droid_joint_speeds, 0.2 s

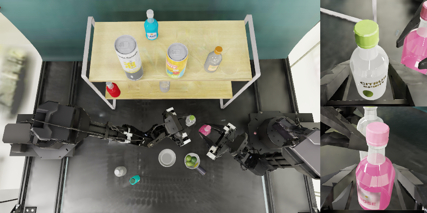R joints 40 21 66 79 -81 -2, 13 -173 84, 61 78 -15, 79 -62 0, 37. L joints -5 32 16 -52 -40 35, 52 -118 90, 43 -85 -32, -89 -45 -1, 35. Camera -117 -4 894, 27 2 -96, 0 -100 -2

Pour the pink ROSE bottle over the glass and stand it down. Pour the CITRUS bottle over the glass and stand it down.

[-0.03, 0.17, -0.01, -0.04, -0.04, 0.17, 1.00, 0.00, 0.06, -0.01, 0.05, -0.04, -0.10, 1.00]
